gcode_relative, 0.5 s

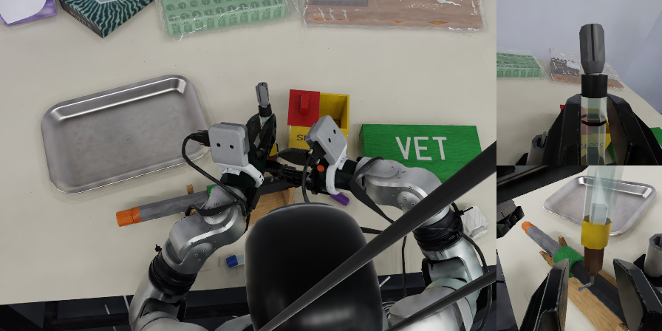R 306 -18 164, 47 81 -33, 79 -56 -25, 33. L 343 1 233, 89 -46 3, -44 -83 33, 18. Camera -104 74 908, 48 -5 -87, -11 -99 0

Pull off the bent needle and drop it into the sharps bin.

T1 G91 G1 X4.4 Y7.6 Z-3.2 A0.0 B0.0 C0.0 S0.0
T2 G91 G1 X-0.1 Y0.0 Z-0.4 A0.0 B0.0 C0.0 S0.0
